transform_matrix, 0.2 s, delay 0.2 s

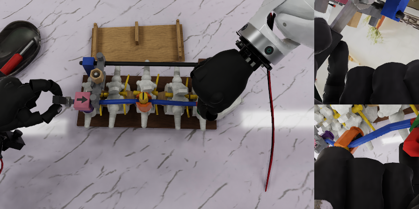R 376 -94 140, 0 1 -100, 44 -90 -1, 15, tips -11 -131 204, -4 -148 196, -24 -125 103, -9 -127 94, 10 -120 89. L 371 204 149, 2 -97 -23, 90 -8 42, 11, tips 3 150 190, 4 160 183, -15 136 94, 0 135 82, 16 127 79. Camera 151 -2 700, 35 2 -93, 0 -100 -2
right matrix: 0.896 0.444 -0.001 0.376 0.444 -0.896 0.005 -0.094 0.001 -0.005 -1.000 0.140; gripper: 0.015; thumb: -0.011 -0.131 0.204; index: -0.004 -0.148 0.196; middle: -0.024 -0.125 0.103; ring: -0.009 -0.127 0.094; little: 0.010 -0.120 0.089
left matrix: 0.426 0.905 0.017 0.371 0.216 -0.083 -0.973 0.204 -0.879 0.418 -0.231 0.149; gripper: 0.011; thumb: 0.003 0.150 0.190; index: 0.004 0.160 0.183; middle: -0.015 0.136 0.094; ring: 0.000 0.135 0.082; little: 0.016 0.127 0.079

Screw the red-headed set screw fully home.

right matrix: 0.895 0.445 -0.001 0.376 0.445 -0.895 0.006 -0.094 0.002 -0.006 -1.000 0.140; gripper: 0.000
left matrix: 0.246 0.969 -0.029 0.379 0.222 -0.085 -0.971 0.203 -0.943 0.233 -0.236 0.150; gripper: 0.000; thumb: 0.002 0.150 0.191
